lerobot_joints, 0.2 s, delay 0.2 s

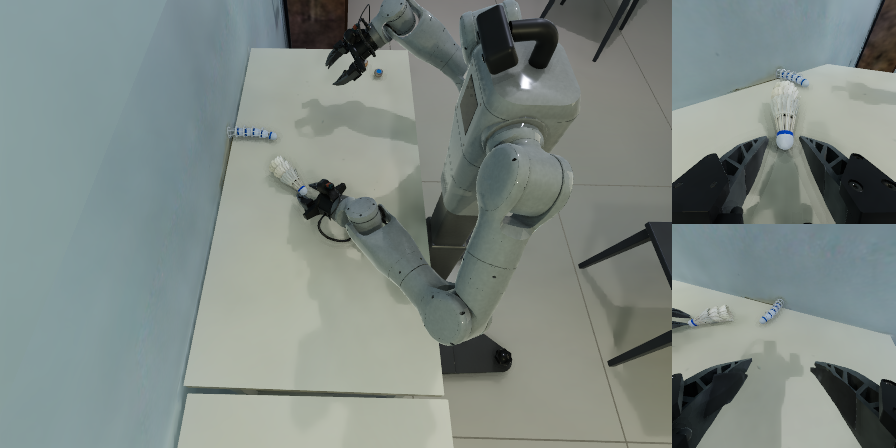R joints -111 -66 137 -114 -2 38 69, 361 -408 132, 75 30 -59, 38 -93 2, 79. L joints 73 -50 -29 -106 -39 14 13, 421 -30 27, 67 -61 -42, -68 -73 0, 41. Camera 300 618 982, 3 -49 -87, -100 -5 0
{"right_j1.pos": -110.5, "right_j2.pos": -66.4, "right_j3.pos": 137.4, "right_j4.pos": -114.5, "right_j5.pos": -2.1, "right_j6.pos": 38.0, "right_j7.pos": 69.4, "right_grip.pos": 100, "left_j1.pos": 72.7, "left_j2.pos": -49.8, "left_j3.pos": -29.3, "left_j4.pos": -105.8, "left_j5.pos": -39.0, "left_j6.pos": 13.9, "left_j7.pos": 13.4, "left_grip.pos": 52}

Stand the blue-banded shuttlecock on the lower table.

{"right_j1.pos": -110.5, "right_j2.pos": -66.4, "right_j3.pos": 137.4, "right_j4.pos": -114.5, "right_j5.pos": -2.1, "right_j6.pos": 38.0, "right_j7.pos": 69.4, "right_grip.pos": 100, "left_j1.pos": 72.1, "left_j2.pos": -51.2, "left_j3.pos": -28.9, "left_j4.pos": -104.0, "left_j5.pos": -38.6, "left_j6.pos": 13.6, "left_j7.pos": 13.0, "left_grip.pos": 51}
